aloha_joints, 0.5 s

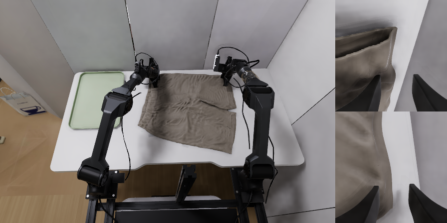R joints -1 143 -114 5 34 -85, 599 -308 32, 51 5 -86, 85 -18 50, 32. L joints -19 152 -125 -8 27 -106, 610 75 32, 59 -28 -76, 81 12 58, 33. Camera -186 42 933, 51 -2 -86, -3 -100 0
[-0.334, 2.656, -2.182, -0.139, 0.466, -1.842, 0.33, -0.020, 2.501, -1.988, 0.081, 0.589, -1.488, 0.32]

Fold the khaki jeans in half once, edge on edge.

[-0.331, 2.681, -2.225, -0.141, 0.478, -1.839, 0.32, -0.020, 2.517, -2.007, 0.081, 0.586, -1.488, 0.32]
